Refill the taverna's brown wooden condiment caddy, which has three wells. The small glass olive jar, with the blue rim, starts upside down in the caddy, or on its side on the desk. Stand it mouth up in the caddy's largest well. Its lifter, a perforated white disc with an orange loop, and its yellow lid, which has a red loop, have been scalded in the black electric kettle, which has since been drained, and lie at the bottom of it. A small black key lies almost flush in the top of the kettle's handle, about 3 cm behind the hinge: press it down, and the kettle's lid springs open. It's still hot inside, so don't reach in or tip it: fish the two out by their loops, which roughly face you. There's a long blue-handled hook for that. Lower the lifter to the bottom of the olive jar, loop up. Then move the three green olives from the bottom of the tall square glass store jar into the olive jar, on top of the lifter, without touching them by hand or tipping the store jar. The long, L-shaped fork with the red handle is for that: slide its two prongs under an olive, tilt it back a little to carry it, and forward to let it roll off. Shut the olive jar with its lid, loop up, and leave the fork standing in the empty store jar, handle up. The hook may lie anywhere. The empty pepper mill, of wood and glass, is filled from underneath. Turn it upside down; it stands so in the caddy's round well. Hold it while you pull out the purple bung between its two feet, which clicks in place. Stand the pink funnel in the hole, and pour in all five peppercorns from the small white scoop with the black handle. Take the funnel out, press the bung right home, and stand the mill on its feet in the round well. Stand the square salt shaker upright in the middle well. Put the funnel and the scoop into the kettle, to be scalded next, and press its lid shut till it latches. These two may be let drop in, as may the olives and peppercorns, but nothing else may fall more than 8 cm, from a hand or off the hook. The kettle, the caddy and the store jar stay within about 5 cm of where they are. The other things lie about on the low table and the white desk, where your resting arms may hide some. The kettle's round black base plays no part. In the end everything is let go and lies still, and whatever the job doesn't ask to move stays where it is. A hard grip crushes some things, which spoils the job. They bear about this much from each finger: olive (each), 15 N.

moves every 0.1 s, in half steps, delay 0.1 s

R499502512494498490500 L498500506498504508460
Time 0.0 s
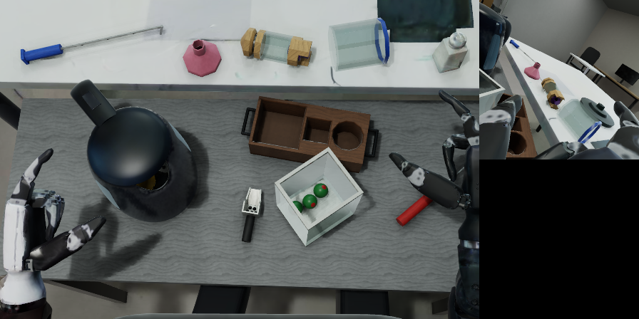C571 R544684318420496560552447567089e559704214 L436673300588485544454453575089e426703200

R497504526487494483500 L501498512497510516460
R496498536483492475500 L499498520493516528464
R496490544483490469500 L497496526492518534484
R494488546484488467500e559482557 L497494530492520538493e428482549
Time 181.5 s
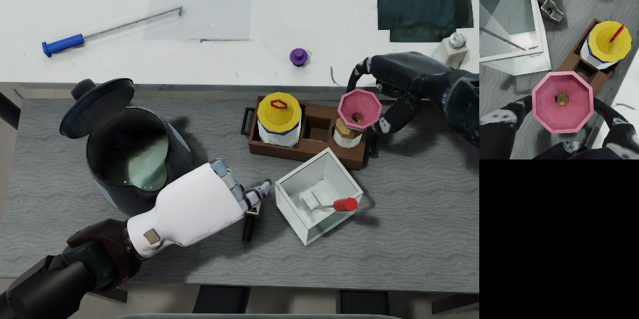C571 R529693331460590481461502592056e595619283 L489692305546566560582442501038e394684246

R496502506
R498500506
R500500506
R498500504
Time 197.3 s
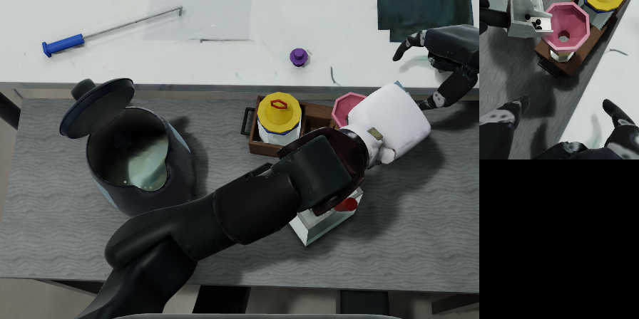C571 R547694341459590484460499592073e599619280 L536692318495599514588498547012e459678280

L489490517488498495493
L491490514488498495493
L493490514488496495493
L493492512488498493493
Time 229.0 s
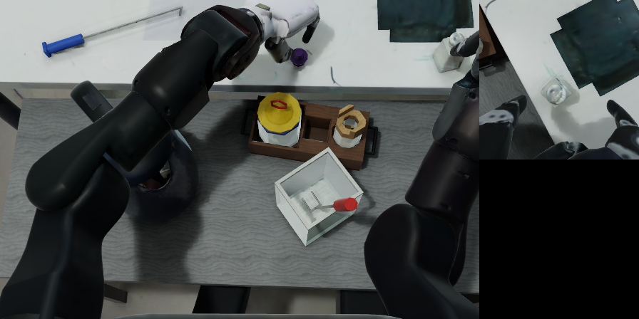C571 R566688358472594521553497585079e536670278 L507701362501600499571500571025e443656296

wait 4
L500510500
L502518502
L502524500
L502518498
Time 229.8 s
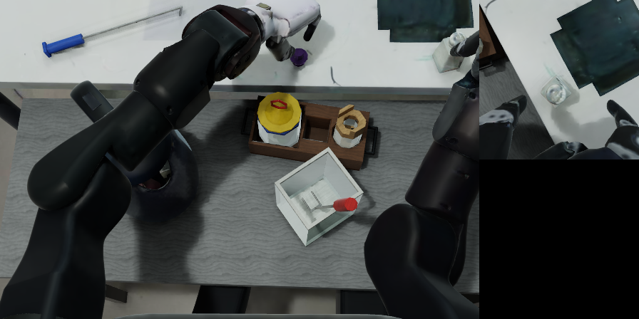C571 R566688358472594521553497585079e536670278 L507701363501600500571499570025e444656296

L500516498
L498518498
L498522498
L498524496
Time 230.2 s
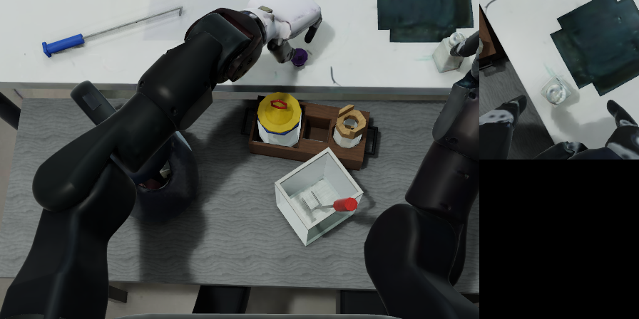C571 R566688358472594521553497585079e536670278 L508704364501600500571499570025e445657295

L498520496
L498514496
L498514494
L496514494
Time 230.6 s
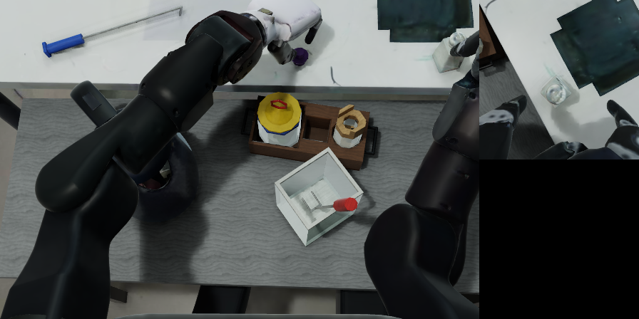C571 R566688358472594521553497585079e536670278 L508705364502600501571498570025e445658295

L496514494
L498512494
L498512494
L498512496
L498512496
L496504494
L496498494
L496494496
L496484500
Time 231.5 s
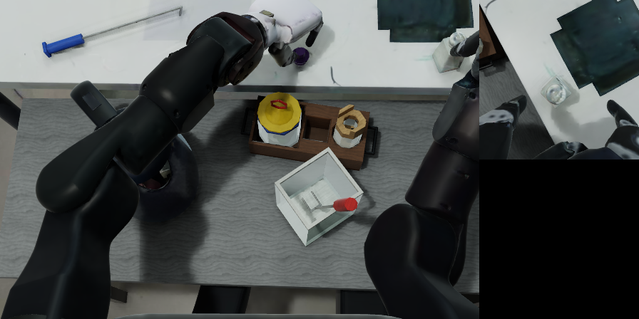C571 R566688358472594521553497585079e536670278 L508705363501600500572499570025e445658295

L498484502
L498488504
L494492506
L496492506
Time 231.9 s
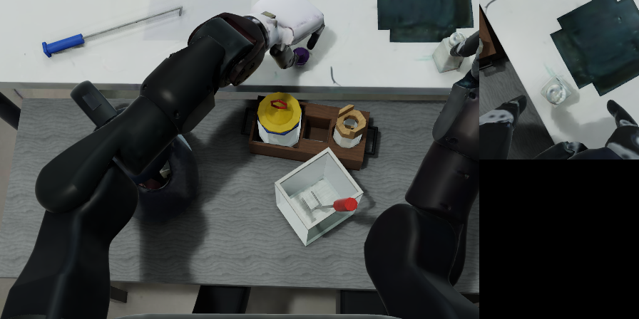C571 R566688358472594521553497585079e536670278 L508705362501600499572500569025e445658295

L496492506
L496492504
L496492504
L496496502
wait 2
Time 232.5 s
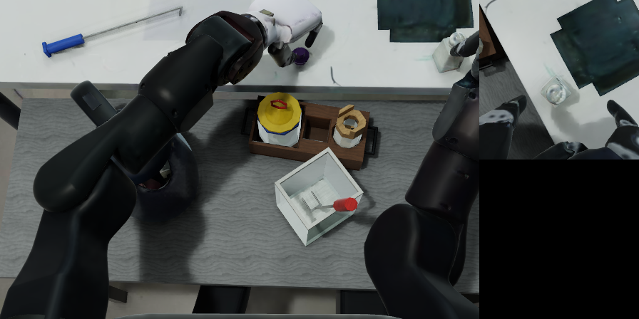C571 R566688358472594521553497585079e536670278 L508704362501600499572500570025e445657295

hold
hold
L500500500502498500520
L500500500502498500520
L500502500500500500512
